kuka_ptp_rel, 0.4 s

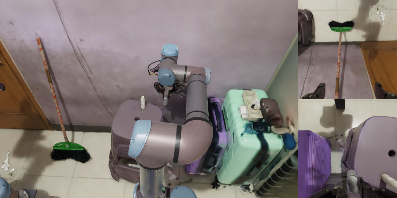R joints 84 -84 96 -101 -90 -5, 538 -324 759, 1 0 -100, 1 100 0, 24. L joints 71 -127 111 -103 -81 -14, 375 454 953, 52 -2 -85, 2 100 0, 88. Camera -296 -270 1717, 64 3 -77, 5 -100 0

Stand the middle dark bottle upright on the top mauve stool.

R: PTP_REL {A1 8.42, A2 5.04, A3 -0.23, A4 -4.83, A5 0.07, A6 8.42}
R: GRIP(0.0)
